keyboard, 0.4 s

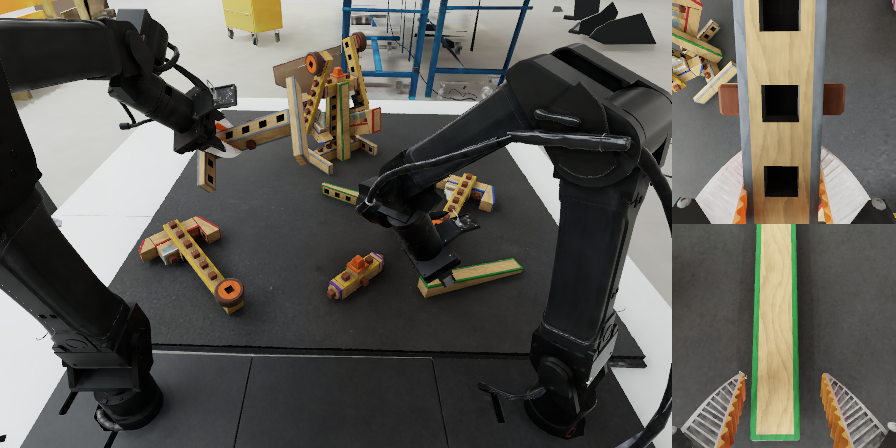R 198 500 459, 48 86 14, 31 -1 -95, 46. L -182 299 579, 55 70 45, 13 46 -88, 31. Camera 557, 0 64 77, 100 -1 0

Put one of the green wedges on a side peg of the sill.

R> x1 L> x12
